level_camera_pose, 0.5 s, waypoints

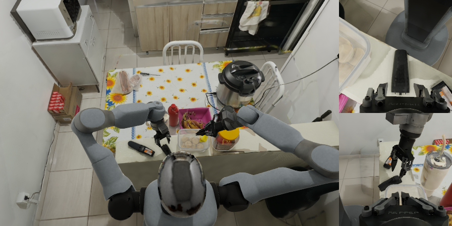R 131 1025 477, -74 67 2, 2 0 100, 5. L -51 1180 477, 15 96 -24, -85 0 -52, 53. Camera 1229, -2 86 51, 100 2 0
R533756369426567502502500600005 L487795369515596476415500448053

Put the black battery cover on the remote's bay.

R533756369426567502502500600004 L488804368515596476414500448054
